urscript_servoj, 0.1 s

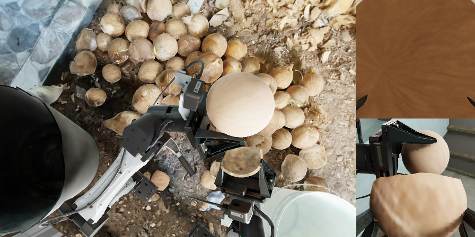R joints 28 74 43 78 -23 -20, 274 10 599, 37 65 66, 41 -76 51, 81. L joints -1 72 73 41 48 -64, 318 78 698, 48 -75 45, -85 -27 46, 89. Camera 200 129 1099, 12 10 -99, 63 -78 0
servoj([0.4810, 1.2965, 0.7426, 1.3653, -0.4098, -0.3476]) # right
rq_move(46) # right
servoj([-0.0213, 1.2599, 1.2785, 0.7128, 0.8355, -1.1246]) # left
rq_move(23) # left

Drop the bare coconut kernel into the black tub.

servoj([0.5597, 1.2687, 0.5727, 1.3379, -0.2723, -0.4471]) # right
rq_move(83) # right
servoj([-0.0362, 1.2328, 1.2898, 0.7222, 0.8693, -1.0926]) # left
rq_move(33) # left
